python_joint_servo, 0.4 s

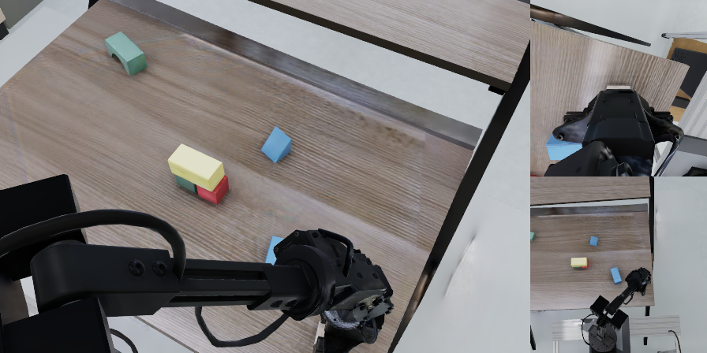R joints -39 5 40 1 47 35, 197 -146 26, -2 2 -100, -97 -26 1, 28. Camera 25 -164 592, 47 26 -85, 49 -87 0
arm.servo_j([-0.677, 0.089, 0.694, 0.021, 0.823, 0.611])
arm.gripper.move(0.028)

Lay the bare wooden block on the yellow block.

arm.servo_j([-0.678, 0.006, 0.644, 0.014, 0.932, 0.626])
arm.gripper.move(0.023)
